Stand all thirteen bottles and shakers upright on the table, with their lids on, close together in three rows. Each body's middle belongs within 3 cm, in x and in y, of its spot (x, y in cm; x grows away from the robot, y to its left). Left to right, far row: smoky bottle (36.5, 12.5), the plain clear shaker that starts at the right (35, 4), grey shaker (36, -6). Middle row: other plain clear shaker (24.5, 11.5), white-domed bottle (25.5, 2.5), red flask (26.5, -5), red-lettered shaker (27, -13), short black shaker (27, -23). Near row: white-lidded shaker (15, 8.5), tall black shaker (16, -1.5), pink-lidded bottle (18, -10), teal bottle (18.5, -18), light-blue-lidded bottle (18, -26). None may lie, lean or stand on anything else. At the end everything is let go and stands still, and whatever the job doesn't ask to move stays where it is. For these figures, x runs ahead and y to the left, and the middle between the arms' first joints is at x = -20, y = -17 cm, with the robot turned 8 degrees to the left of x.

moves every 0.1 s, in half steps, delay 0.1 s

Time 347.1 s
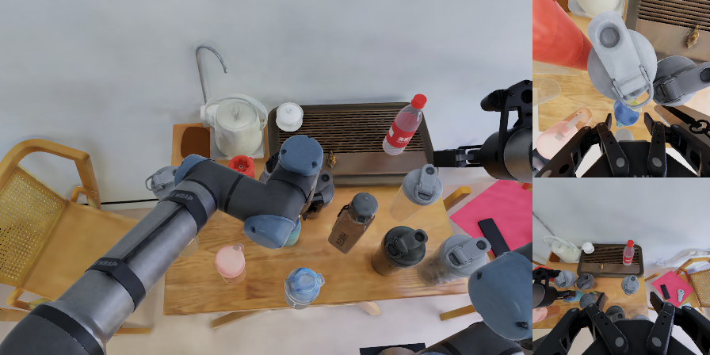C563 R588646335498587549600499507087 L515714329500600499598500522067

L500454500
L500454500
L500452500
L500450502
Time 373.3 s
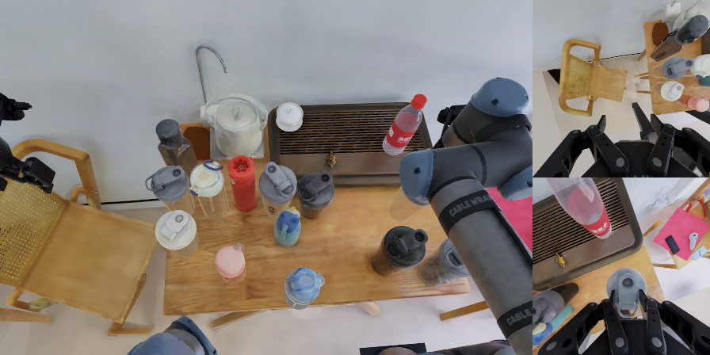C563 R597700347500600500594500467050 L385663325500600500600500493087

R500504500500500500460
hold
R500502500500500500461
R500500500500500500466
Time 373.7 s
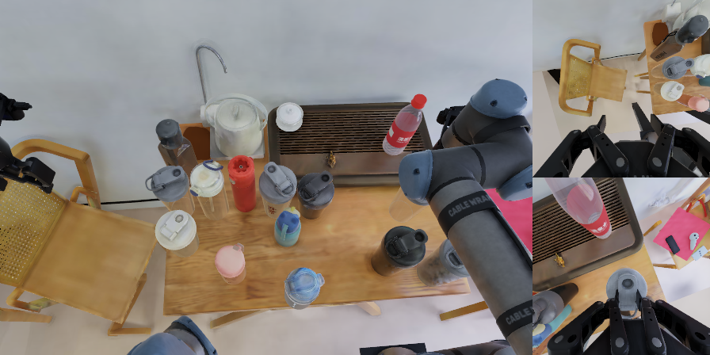C563 R597701347500600500594500467034 L385663325500600500600500493087

R500488500500500500466
R500476500500500500466
R500466500
R500454500
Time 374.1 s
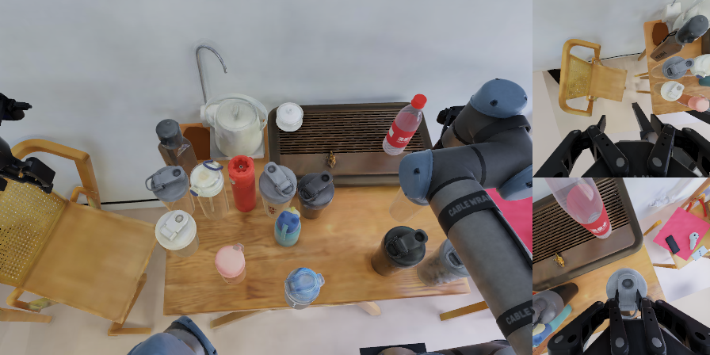C563 R597700347500600500594500467034 L385663325500600500600500493087

R500450500
R500448500
R500446500
R500456500
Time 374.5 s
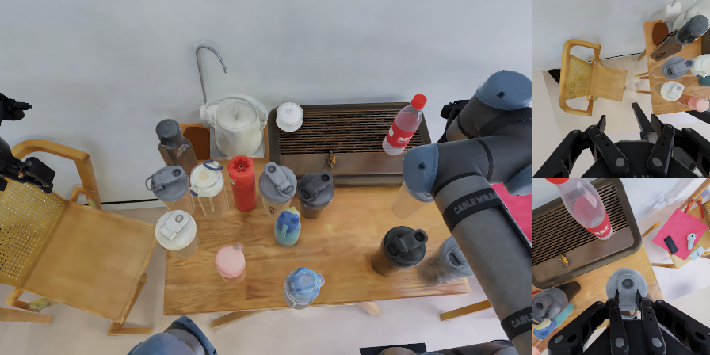C563 R597696347500600500594500467034 L385663325500600500600500493087

R500456500
R500456500
R500452500
R500448500
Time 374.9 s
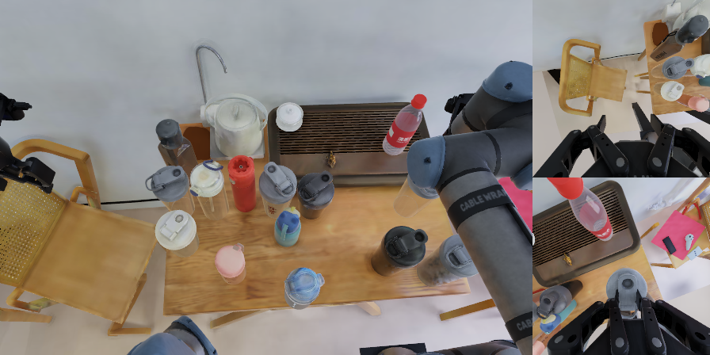C563 R597690347500600500594500467034 L385663325500600500600500493087

R500446500
R500454500
R500466500
R500478500
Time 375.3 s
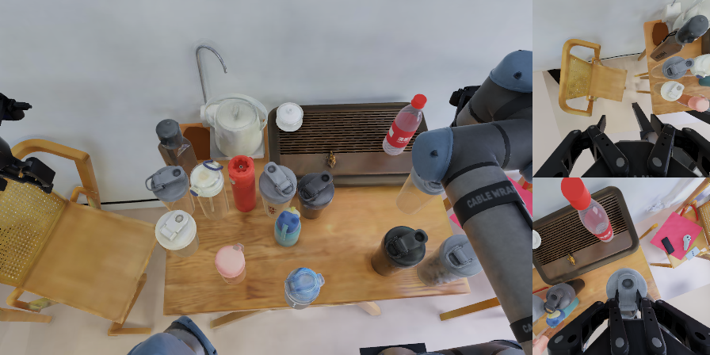C563 R597685347500600500594500467034 L385663325500600500600500493087

R500486500
R500490500
R500494500
hold
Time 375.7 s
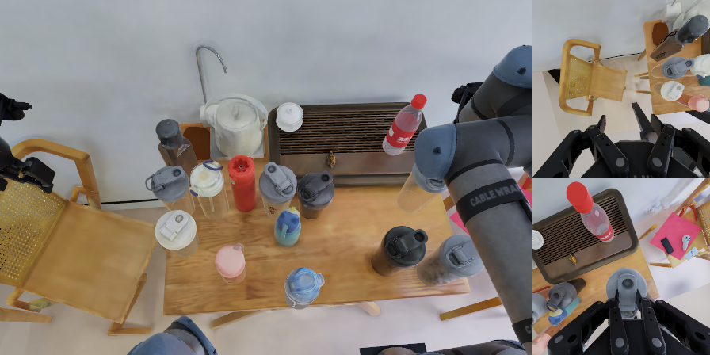C563 R597682347500600500594500467034 L385663325500600500600500493087

hold
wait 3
R493498509
R470484530500502500490
R434464562500506500490
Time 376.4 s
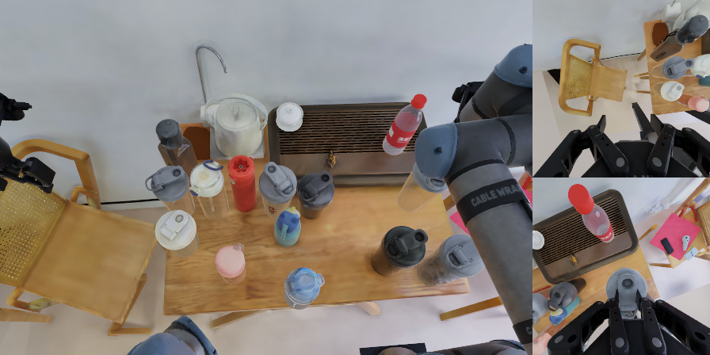C563 R597682347500600500594501467034 L385663325500600500600500493087

R385442596500510500490
R333422626500514500490
R278406645498518500490
R312426617498514500490
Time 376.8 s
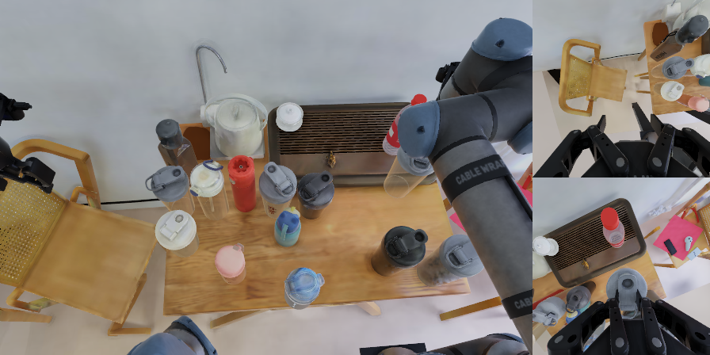C563 R588677356499600500593501464034 L385663325500600500600500493087

R274422617498516500490
R234422609500518500490
R280438583500514500490
R236438576500516500490
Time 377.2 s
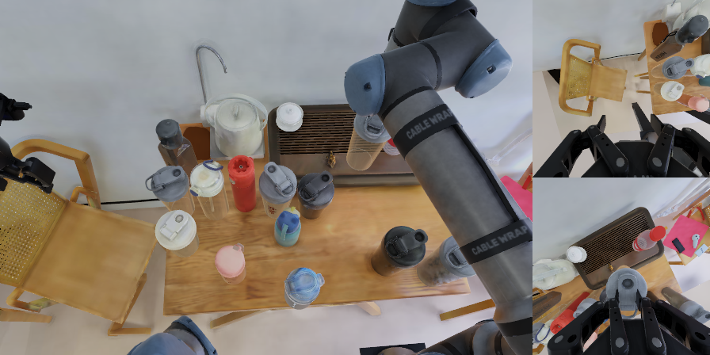C563 R558666373499600500590500457034 L385663325500600500600500493087

R302456548500512498490
R259454540500516498490
R225456524500518498490
R272466514500514500490
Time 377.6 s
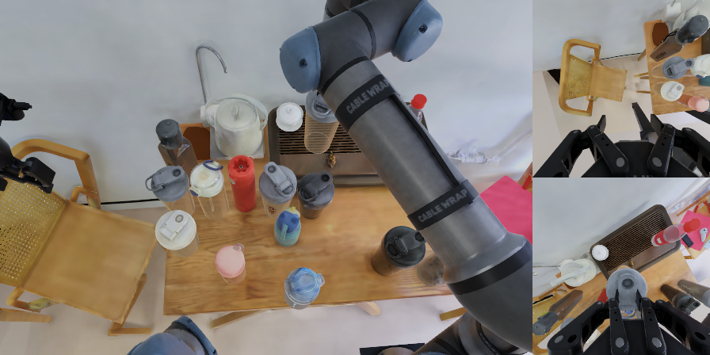C563 R530659380500600500588500452034 L385663325500600500600500493087

R248470498500514500490
R248476480498514500490
R248480466498514500490
R271486459498514500490
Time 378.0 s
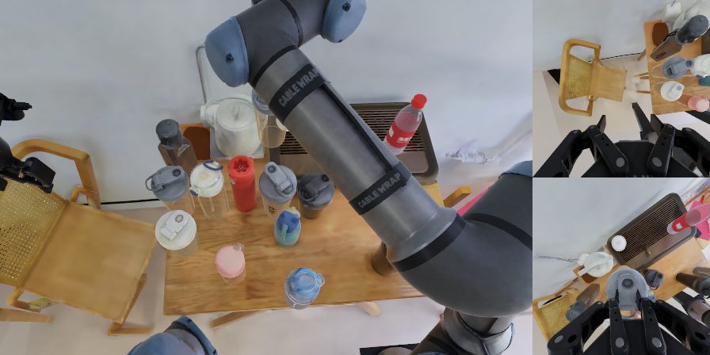C563 R500655381500600500584500446034 L385663325500600500600500493087

R321492461500512500490
R383496471500508500490
R432500481
R465500492
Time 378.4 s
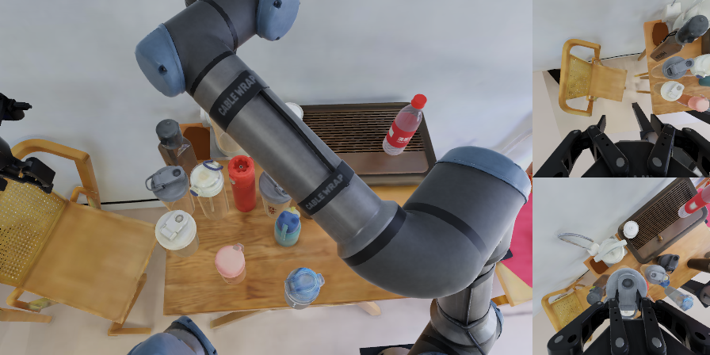C563 R477653377500600500582500442034 L385663325500600500600500493087

R484502496
R492502499
R496502499
hold
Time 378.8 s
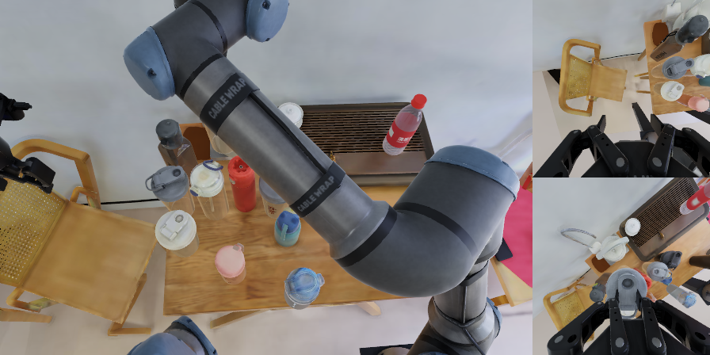C563 R474653376500600500581500442034 L385663325500600500600500493087

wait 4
R487536504500502500490
R461616509500508500490
R438696508500512500490
R437716502500514500490
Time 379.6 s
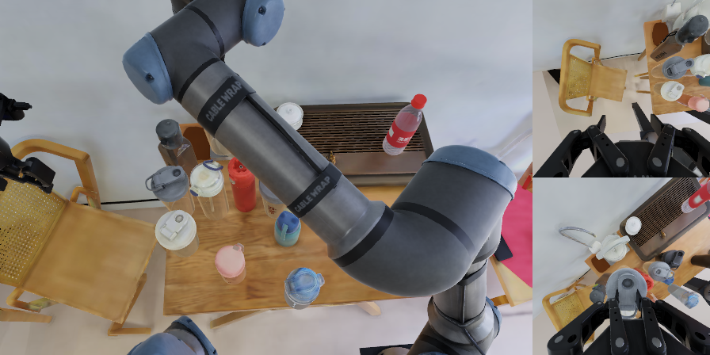C563 R473655376500600500581500441034 L385663325500600500600500493087

R454676498500510500490
R472618496500508500490
R486566496
R492532497
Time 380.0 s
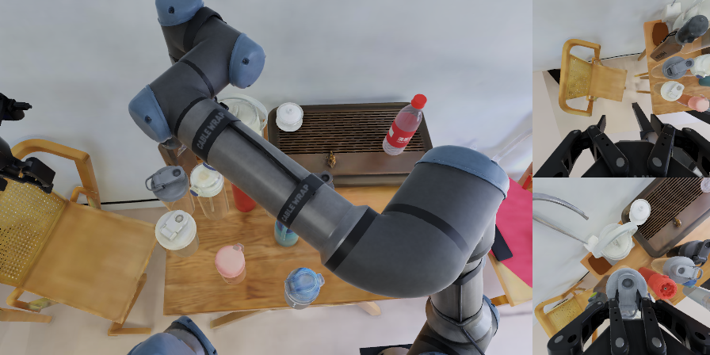C563 R465679377500600500578500437034 L385663325500600500600500493087

R496516499
R498508500
hold
hold
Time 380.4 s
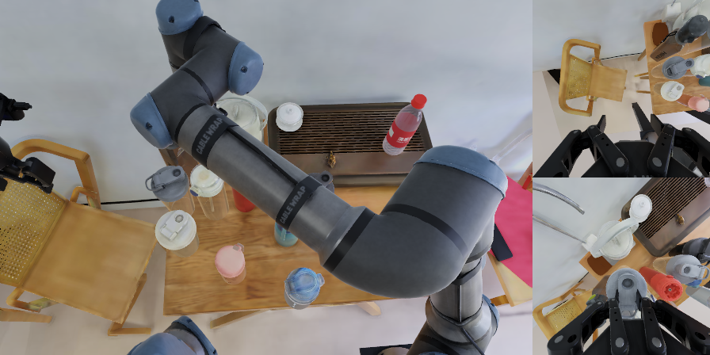C563 R465682376500600500577500436034 L385663325500600500600500493087

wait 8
R500510500
R500524500
R500536500
R500544500
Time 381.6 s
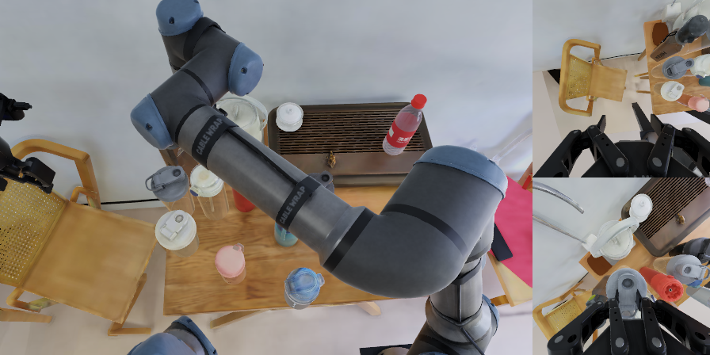C563 R465683376500600500577500436034 L385663325500600500600500493087

R500548500
R500550500
R500550500
R500546500
